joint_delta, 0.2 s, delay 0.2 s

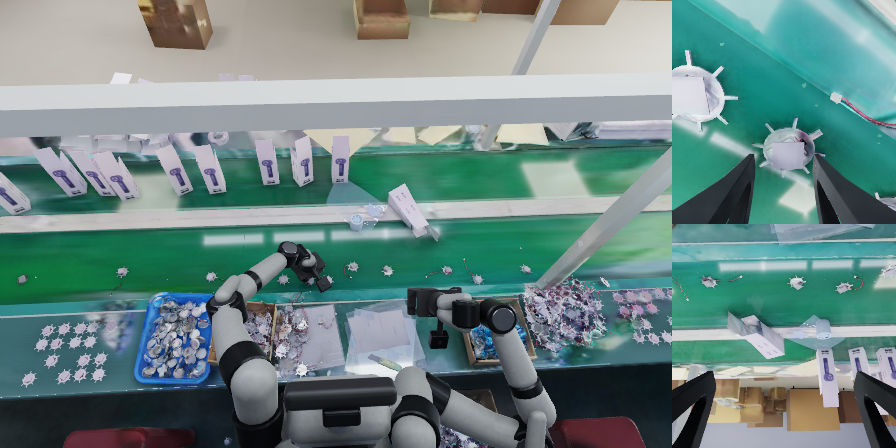R joints 48 76 110 -141 20 -67 -90, 281 -253 311, 57 1 -82, 1 100 2, 89. L joints -55 20 -68 -65 -33 -18 -65, 495 71 14, 0 0 -100, -55 83 0, 36. Camera -117 23 1246, 56 -4 -83, -4 -100 2

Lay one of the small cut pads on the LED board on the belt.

L476527492455532510477502
